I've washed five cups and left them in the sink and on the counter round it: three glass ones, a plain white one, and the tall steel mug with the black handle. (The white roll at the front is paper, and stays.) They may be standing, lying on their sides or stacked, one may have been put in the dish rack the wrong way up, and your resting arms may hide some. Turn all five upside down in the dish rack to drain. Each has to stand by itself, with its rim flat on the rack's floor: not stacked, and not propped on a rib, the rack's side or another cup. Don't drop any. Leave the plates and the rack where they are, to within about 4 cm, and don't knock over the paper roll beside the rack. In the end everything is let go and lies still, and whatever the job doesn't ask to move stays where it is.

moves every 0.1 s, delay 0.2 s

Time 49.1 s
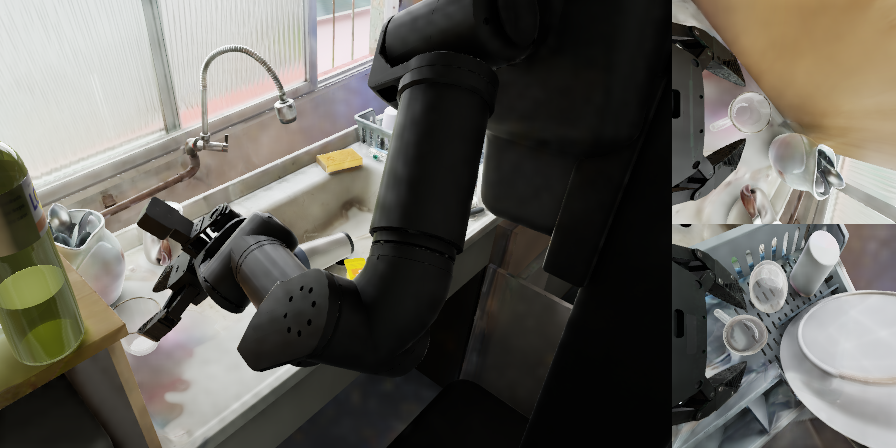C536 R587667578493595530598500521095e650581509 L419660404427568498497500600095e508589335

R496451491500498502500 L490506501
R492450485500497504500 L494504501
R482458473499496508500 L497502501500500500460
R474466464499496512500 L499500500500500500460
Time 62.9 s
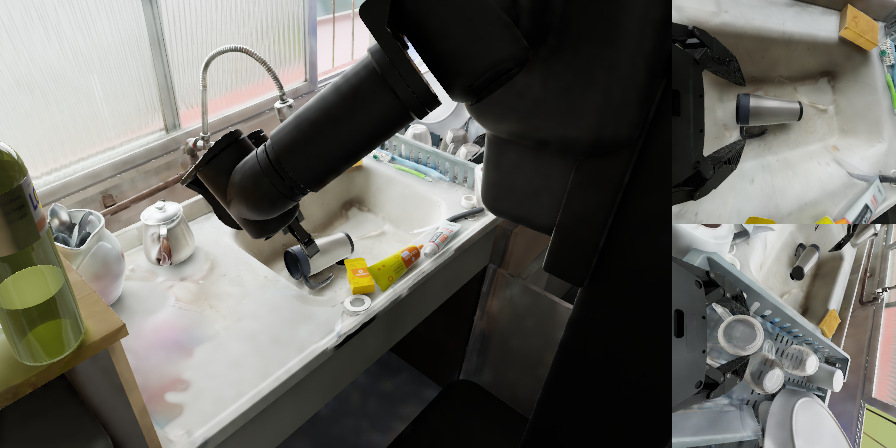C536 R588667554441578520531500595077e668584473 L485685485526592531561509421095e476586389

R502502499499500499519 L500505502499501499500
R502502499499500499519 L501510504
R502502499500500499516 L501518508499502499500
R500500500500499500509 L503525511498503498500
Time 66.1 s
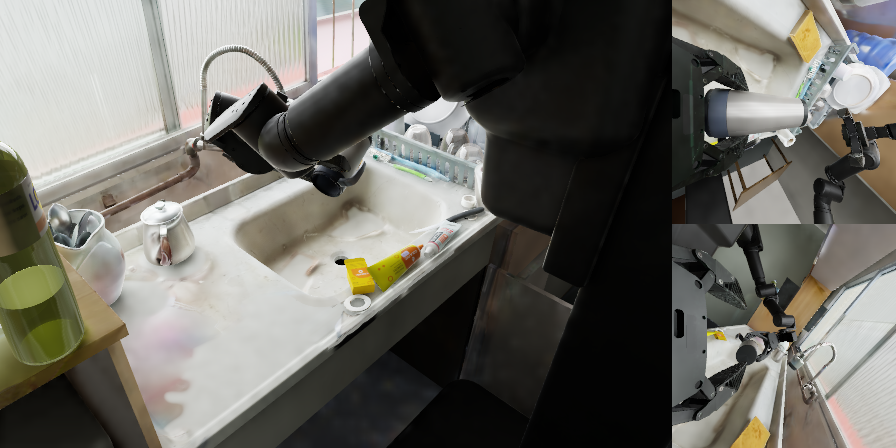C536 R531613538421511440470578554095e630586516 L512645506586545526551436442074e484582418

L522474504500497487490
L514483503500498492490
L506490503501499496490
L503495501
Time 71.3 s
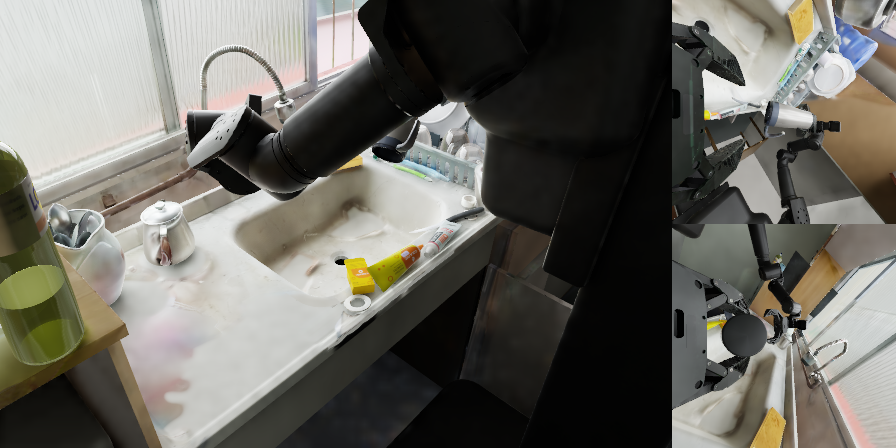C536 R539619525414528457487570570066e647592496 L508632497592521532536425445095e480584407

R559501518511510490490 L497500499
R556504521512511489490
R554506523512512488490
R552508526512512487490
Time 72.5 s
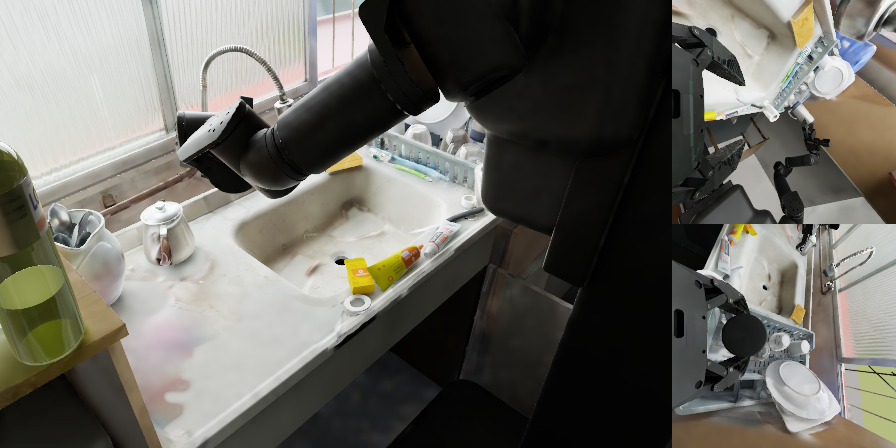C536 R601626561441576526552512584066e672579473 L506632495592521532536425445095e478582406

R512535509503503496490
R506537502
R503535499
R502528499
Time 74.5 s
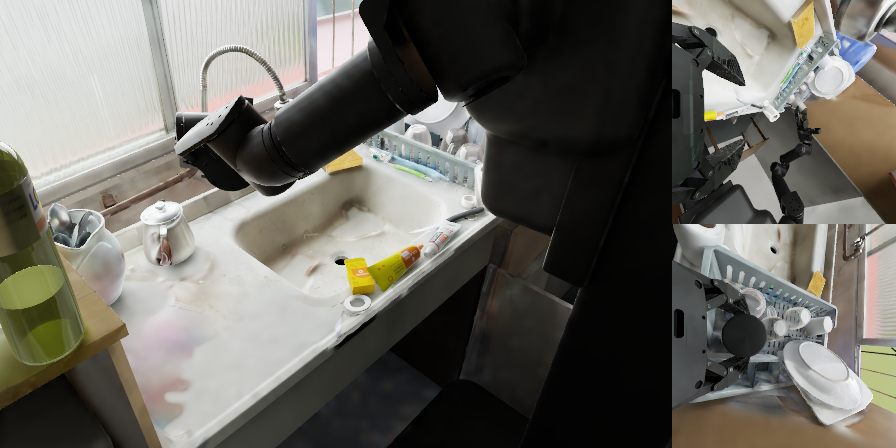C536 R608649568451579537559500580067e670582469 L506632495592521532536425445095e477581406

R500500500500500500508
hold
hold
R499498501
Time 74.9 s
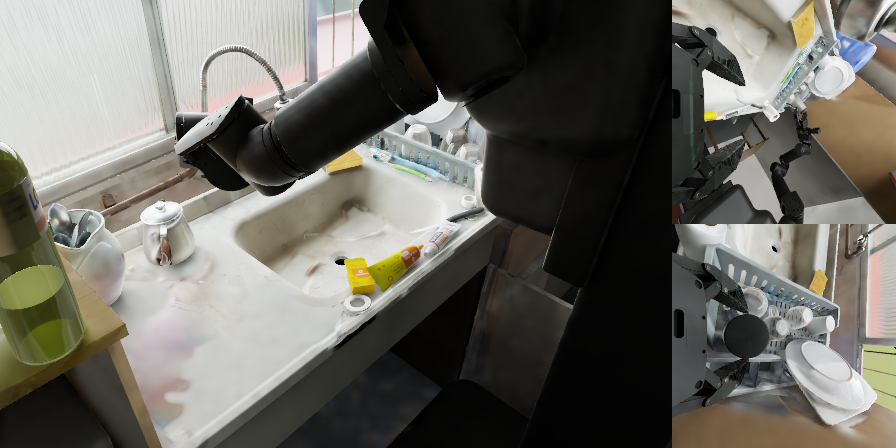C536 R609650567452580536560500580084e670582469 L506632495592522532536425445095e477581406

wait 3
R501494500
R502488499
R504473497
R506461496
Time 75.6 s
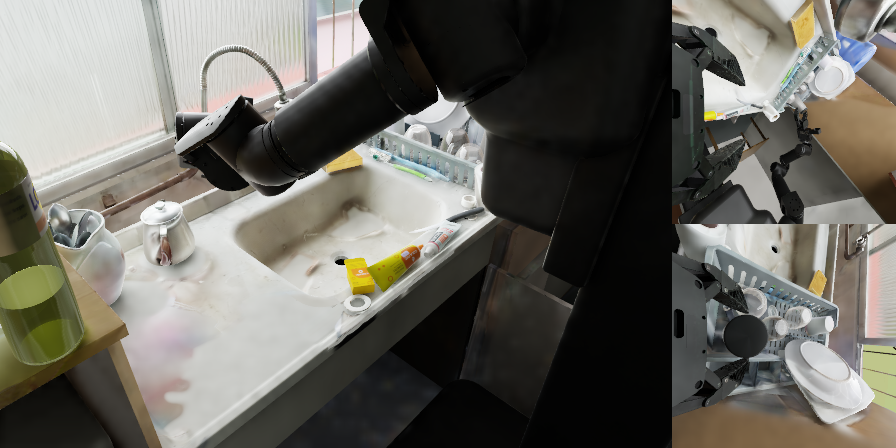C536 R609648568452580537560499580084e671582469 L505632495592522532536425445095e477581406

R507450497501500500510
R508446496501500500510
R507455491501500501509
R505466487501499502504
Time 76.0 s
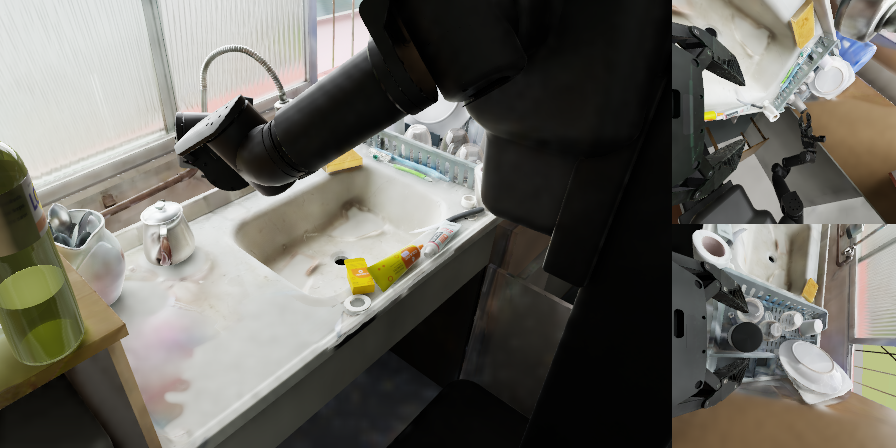C536 R611632565451580536560501580088e673578469 L505632495592522532536425445095e477581406

R504481486
R504490490501500501500
R501497494
R501500497
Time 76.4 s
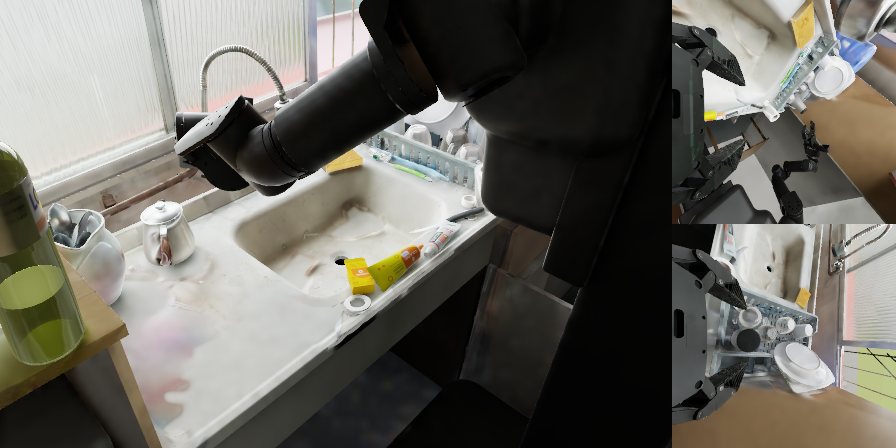C536 R612620561449578536559501581095e675576466 L505632495592522532536425445095e477581406

hold
hold
hold
hold
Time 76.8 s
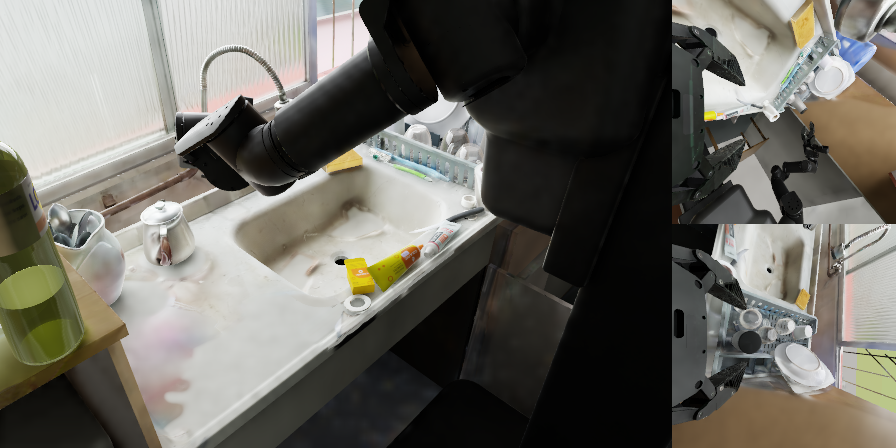C536 R612619560449578536559501581095e675576464 L505632495592522532536425445095e477581406

hold
hold
hold
hold
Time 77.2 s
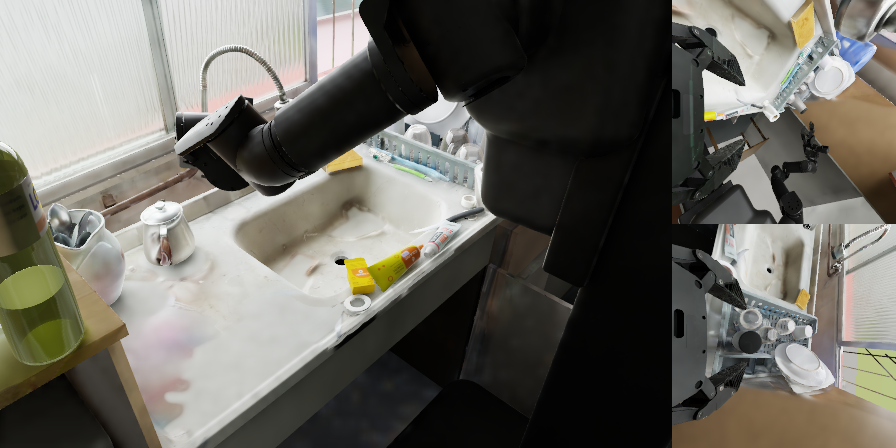C536 R613619560449578536559501581095e675576464 L505632495592522532536425445095e477581406

hold
hold
hold
hold
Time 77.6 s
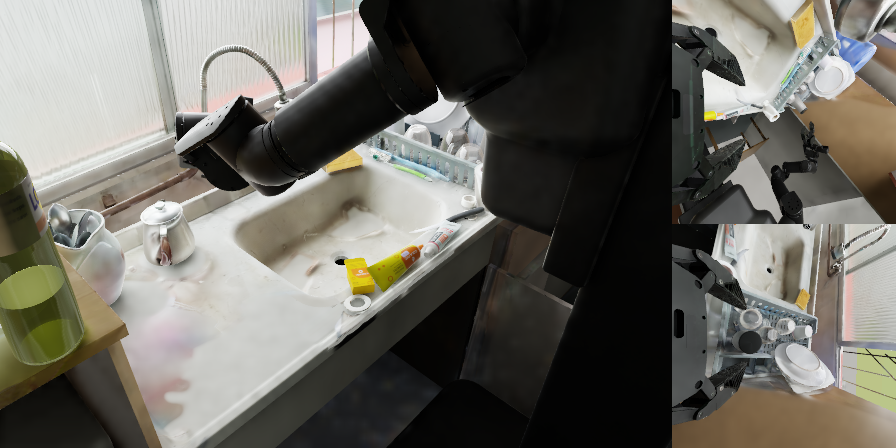C536 R613619560449578536559501581095e675576464 L505632495592522532536425445095e477581406

hold
hold
hold
hold
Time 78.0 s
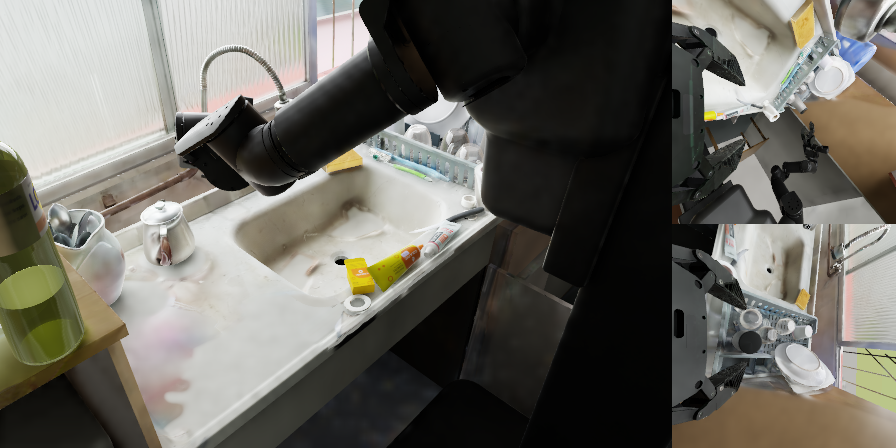C536 R613619560449578536559501581095e675576464 L505632495592522532536425445095e477581406

done
